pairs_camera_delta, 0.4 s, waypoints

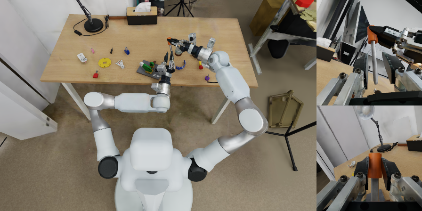R 63 -366 936, -85 -46 25, 49 -54 69, 20. L 65 -297 949, 17 -97 15, 83 6 -55, 23. Camera 877, 1 -48 -88

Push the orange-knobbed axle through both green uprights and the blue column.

R: position x=+0 y=+0 z=+0 rotation rx=+0.0 ry=+0.0 rz=+0.1 grip=-12 | L: position x=+3 y=-38 z=+3 rotation rx=-0.1 ry=-0.1 rz=-0.1 grip=-1
